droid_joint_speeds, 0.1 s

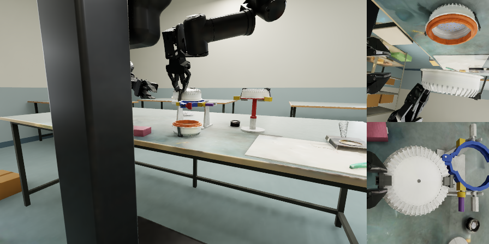R joints 103 -144 -46 -152 -105 -37 -87, 225 -61 215, 43 11 -90, 4 -99 -10, 25. L joints 109 119 62 -105 122 41 -31, 219 89 189, -29 -91 -30, 0 -31 95, 26. Camera -479 -451 212, 87 47 -18, 47 -88 0

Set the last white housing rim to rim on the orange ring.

[-0.18, -0.65, 0.25, 0.30, -0.46, -0.64, -0.01, 1.00, 0.01, 0.02, -0.06, -0.01, -0.05, 0.02, 0.10, 0.76]
